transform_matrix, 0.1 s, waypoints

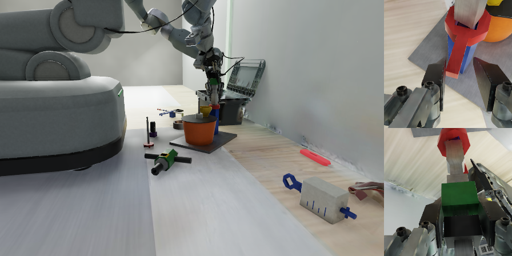R 429 77 249, 37 34 -87, -67 74 0, 32. L 450 125 145, -16 -69 -71, -97 23 0, 27. Camera 107 -903 331, 21 94 -27, 98 -22 0
right matrix: -0.640 -0.672 0.371 0.429 -0.582 0.740 0.337 0.077 -0.501 0.000 -0.865 0.249; gripper: 0.032
left matrix: -0.163 -0.973 -0.163 0.450 -0.690 0.230 -0.686 0.125 0.705 0.000 -0.709 0.145; gripper: 0.027

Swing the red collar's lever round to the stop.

right matrix: -0.645 -0.669 0.369 0.429 -0.580 0.743 0.334 0.077 -0.498 0.001 -0.867 0.249; gripper: 0.000
left matrix: -0.163 -0.973 -0.163 0.446 -0.690 0.231 -0.686 0.127 0.705 0.000 -0.709 0.144; gripper: 0.026
